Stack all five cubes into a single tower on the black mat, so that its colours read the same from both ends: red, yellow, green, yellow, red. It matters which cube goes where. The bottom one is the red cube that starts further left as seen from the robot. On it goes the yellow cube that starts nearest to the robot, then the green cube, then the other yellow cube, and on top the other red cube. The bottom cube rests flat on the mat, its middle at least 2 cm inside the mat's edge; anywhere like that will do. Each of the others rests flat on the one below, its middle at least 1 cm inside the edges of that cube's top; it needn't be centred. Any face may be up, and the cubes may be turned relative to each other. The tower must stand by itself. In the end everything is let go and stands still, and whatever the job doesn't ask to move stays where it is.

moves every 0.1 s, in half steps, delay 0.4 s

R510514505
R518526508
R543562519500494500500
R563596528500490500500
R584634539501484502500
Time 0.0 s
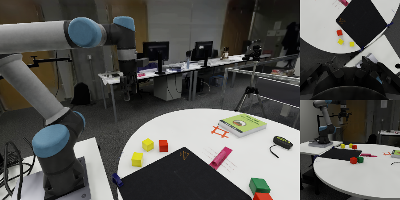C522 R480556399500600499477499403085

R599660544501480502500
R607678551500476503500
R611688552500474503500
R609694554500472503500
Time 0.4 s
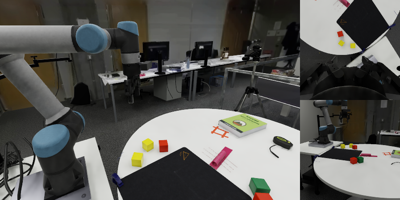C522 R485562401501600499478499402085

R608698552501472502500
R601696550501474502500
R596694547501476502500
R578678539500480503500
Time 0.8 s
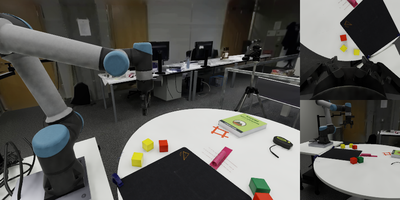C522 R498581407501600499487499401085

R564662532500484503500
R544630523500488503500
R527600516501492502500
R515566511
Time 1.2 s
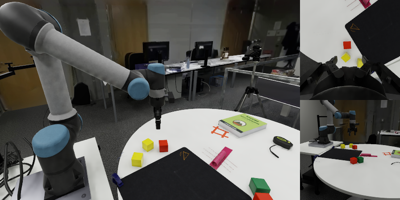C522 R512604413501600500498500400085

R505542506
R500524503
R496516501
R494510502
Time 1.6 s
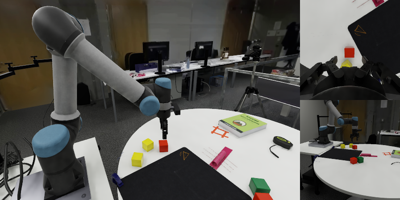C522 R518620416500600500503500400085

R493508501
R493506501
R494504500
R497502500
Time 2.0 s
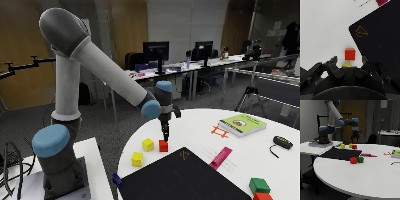C522 R519623416501600500504500400085

hold
hold
hold
R498518501
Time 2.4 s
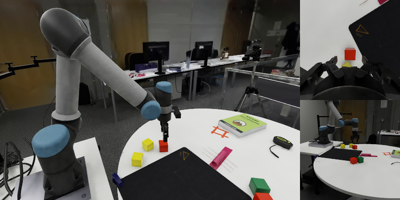C522 R519624416500600500504500400085

R497536500
R497562500498502501500
R496582498
R497586500
R497584500499504498500
R499570498
R499556498
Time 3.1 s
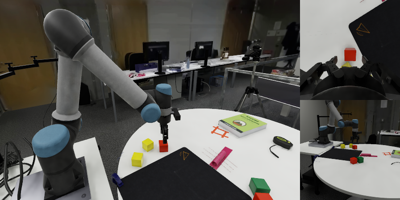C522 R518628416500600500504500400085

R502538499
R502524499
R502512499500500500460
R502502499500500500460
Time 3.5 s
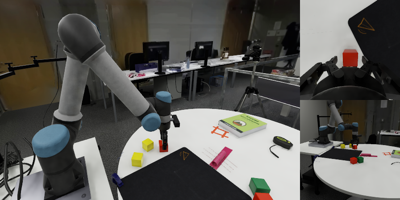C522 R518638416500600500503500400085

R502498499500500500460
hold
R502498499500500500460
R502498499500500500460
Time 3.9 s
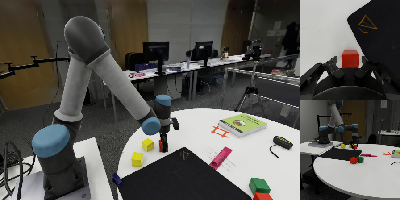C522 R518641416500600500503500400085

R503498500500500500460
R503498500500500500460
R503498500500500500460
hold
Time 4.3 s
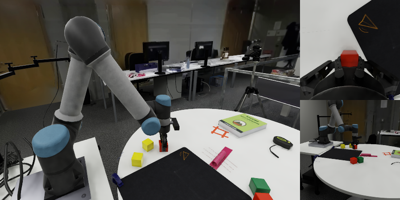C522 R518641416500600500503500400046

hold
hold
R502482499
R502466499
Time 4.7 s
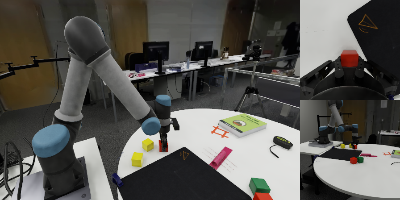C522 R518641416499600500503500400046

R513438475500492500490
R525412452500484500490
R547414407502460499490
R567420369500438497490
R577452344500424497490
R584482331500416497490
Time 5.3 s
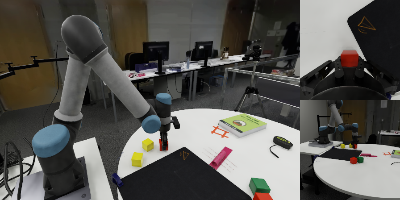C522 R518638416499600500504500400046

R574518350500430500490
R564544372500444500490
R542556411500464500490
R528560444500478500490
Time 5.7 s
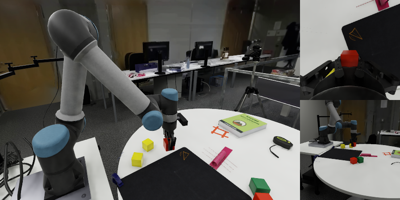C522 R525629402500600500526500403046

R515546469500488500490
R508532485
R503518492
R500512497
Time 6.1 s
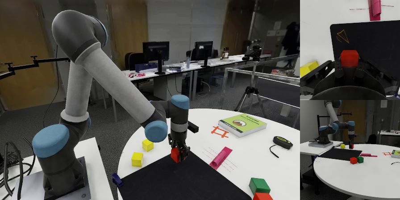C522 R533632386500600500549500413046

R500506497
R499504498
hold
hold
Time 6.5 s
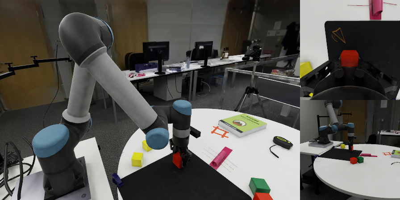C522 R535636384500600500552500415046

hold
hold
R498510501
R498518501
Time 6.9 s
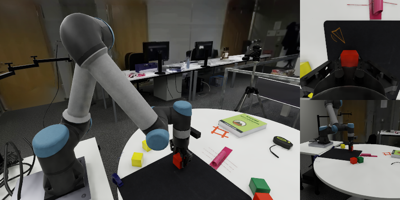C522 R535637383500600500553500415046

R498524501
R498528501
R498524501
R498520501
R498512501
R500508503
R501504502500502500539
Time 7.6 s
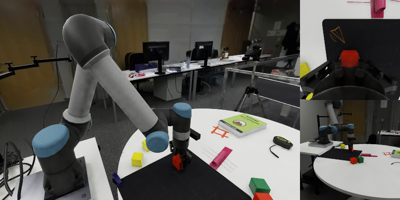C522 R534639383500600500553500415046

R501502502500502500539
R501502502500502500539
R498502501500500500539
R498502501500500500537
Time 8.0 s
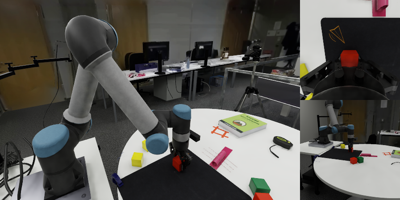C522 R534641383500600500553500415046

R500502503500500500522
R501500502500500500506
R501500502
hold
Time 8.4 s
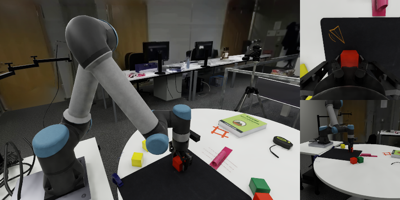C522 R534641383500600500552500415071

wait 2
R500482500
R500464500
R486424502500502500500
R474390504500504500500
R427376513500526500500
R381374521500546500500
